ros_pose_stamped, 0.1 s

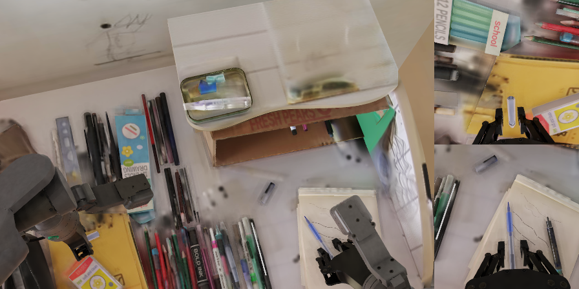R 269 -116 24, 52 24 -82, 43 -90 1, 22. L 321 287 26, 0 1 -100, -92 -38 0, 21. Camera 150 80 905, 34 -3 -94, -8 -100 0
right_pose: {position: {x: 0.2688, y: -0.1164, z: 0.0243}, orientation: {x: -0.931, y: -0.210, z: -0.292, w: 0.063}}
right_gripper: {position: 0.0222}
left_pose: {position: {x: 0.3209, y: 0.2866, z: 0.0255}, orientation: {x: -0.831, y: 0.556, z: 0.004, w: 0.002}}
left_gripper: {position: 0.0214}

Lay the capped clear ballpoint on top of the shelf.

right_pose: {position: {x: 0.2685, y: -0.1147, z: 0.0178}, orientation: {x: -0.931, y: -0.212, z: -0.292, w: 0.064}}
right_gripper: {position: 0.0207}
left_pose: {position: {x: 0.3210, y: 0.2869, z: 0.0255}, orientation: {x: -0.831, y: 0.556, z: 0.004, w: 0.003}}
left_gripper: {position: 0.0210}
